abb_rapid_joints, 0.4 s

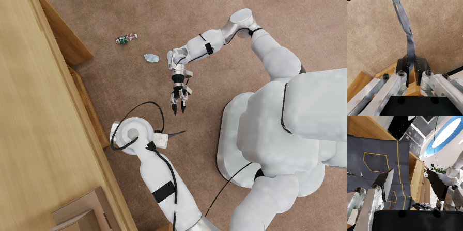R joints -14 37 -38 85 -99 28 70, 372 -28 465, -21 98 4, -61 -16 78, 56. L joints -75 -56 87 -88 -29 -44 86, 498 139 638, 14 0 -99, 0 100 0, 11. Camera 363 163 1441, 3 -17 -98, -98 -19 0
T_ROB_R: MoveAbsJ [-14.4,37.0,-37.6,84.8,-98.9,28.0,70.3], vmax, fine, tool0;
T_ROB_R: g_MoveTo 56.2;
T_ROB_L: MoveAbsJ [-75.4,-56.3,87.2,-87.8,-28.7,-43.5,86.3], vmax, fine, tool0;
T_ROB_L: g_MoveTo 11.4;

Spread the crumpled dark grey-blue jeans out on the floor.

T_ROB_R: MoveAbsJ [-15.0,37.0,-37.5,87.5,-98.0,28.0,66.2], vmax, fine, tool0;
T_ROB_R: g_MoveTo 55.2;
T_ROB_L: g_MoveTo 0.0;
